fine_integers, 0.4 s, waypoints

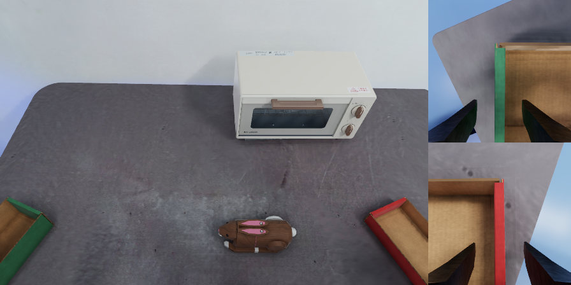R 122 -541 35, 18 -46 -87, -93 -37 0, 44. L 139 530 69, 10 23 -97, 92 -40 0, 44. Camera 3 -5 739, 62 -1 -79, -1 -100 1
12243,-54124,3469,23018,-15638,6143,4409,13890,53016,6904,-24945,-16351,-3143,4357

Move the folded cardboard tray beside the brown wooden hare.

12461,-54696,2542,23044,-15571,6190,3934,14055,53283,5762,-24927,-16340,-3213,3959
